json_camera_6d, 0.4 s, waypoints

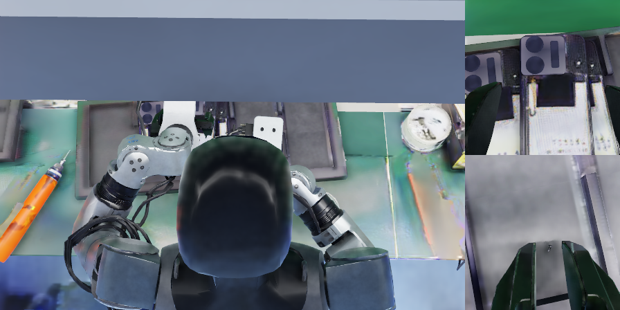R 62 3 1078, 7 -24 97, 99 10 -5, 15. L -79 -70 1011, 7 -42 91, 100 9 -4, 66. Camera 1044, 0 -34 -94
{"right": {"position": [0.062, 0.003, 1.078], "rotation": [0.088, -0.965, -0.246, 0.993, 0.103, -0.048], "gripper": 0.015}, "left": {"position": [-0.079, -0.070, 1.011], "rotation": [0.064, -0.905, -0.421, 0.995, 0.089, -0.039], "gripper": 0.066}}

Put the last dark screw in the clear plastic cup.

{"right": {"position": [0.064, 0.006, 1.084], "rotation": [0.096, -0.965, -0.242, 0.992, 0.112, -0.051], "gripper": 0.015}, "left": {"position": [-0.079, -0.070, 1.011], "rotation": [0.064, -0.904, -0.422, 0.995, 0.089, -0.040], "gripper": 0.066}}
